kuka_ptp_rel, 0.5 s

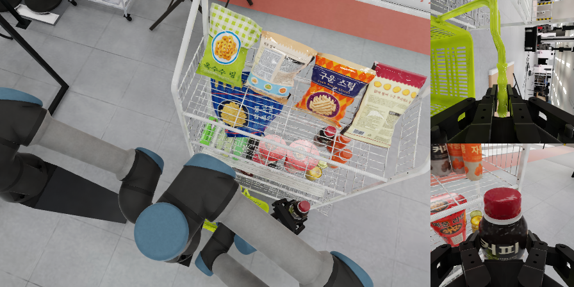R joints -287 11 127 -267 -39 -49, 222 -630 656, 63 -61 -49, -66 -75 8, 58. L joints -267 43 32 -234 -90 -90, 173 -421 395, 5 -93 -36, 1 -36 93, 12. Camera 24 -364 1710, 31 11 -94, 32 -95 0

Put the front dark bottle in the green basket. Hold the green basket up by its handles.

R: PTP_REL {A1 5.76, A2 2.63, A3 -9.80, A4 27.03, A5 -9.48, A6 -15.45}
R: GRIP(18.4)
L: PTP_REL {A1 0.00, A2 0.00, A3 0.00, A4 0.07, A5 0.00, A6 0.00}
L: GRIP(0.0)
